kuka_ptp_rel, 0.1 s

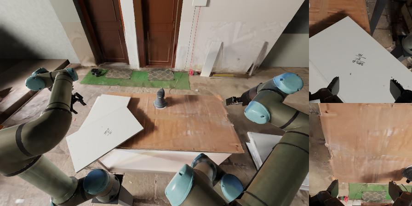R joints 44 -127 110 -95 -70 -42, 378 -413 424, 49 0 -87, -1 100 0, 87. L joints 116 -79 81 -70 -112 -54, 409 584 298, -17 -49 -86, -98 12 12, 87. Camera -130 30 955, 69 4 -73, 4 -100 -1

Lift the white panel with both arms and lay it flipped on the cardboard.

L: PTP_REL {A1 0.16, A2 0.04, A3 0.06, A4 0.01, A5 -0.10, A6 -0.18}
